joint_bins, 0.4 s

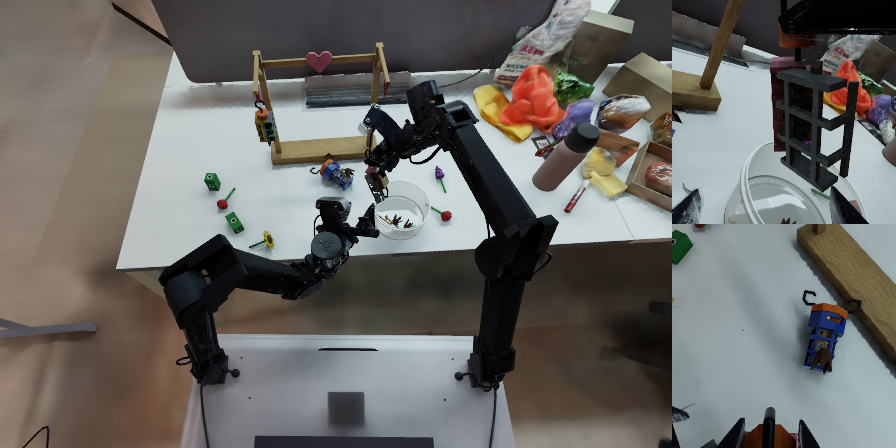R joints 18 115 120 -62 -31 -33, 439 -57 221, 23 63 -74, 89 -45 -10, 25. L joints -54 105 41 60 -27 -30, 346 -31 150, 89 -44 -9, -34 -80 50, 62. Camera -95 13 865, 48 2 -87, 1 -100 -1

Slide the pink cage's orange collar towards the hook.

128 128 128 128 128 128 0 124 123 123 128 124 128 179
